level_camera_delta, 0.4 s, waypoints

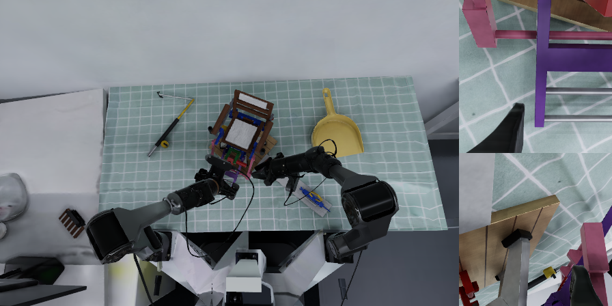R 34 972 234, -78 62 0, -38 -47 -80, 26. L -92 978 205, 15 93 33, 90 0 -43, 92. Camera 1062, -6 95 30, 100 6 0

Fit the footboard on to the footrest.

R507492495504494500501 L484487502499492500501
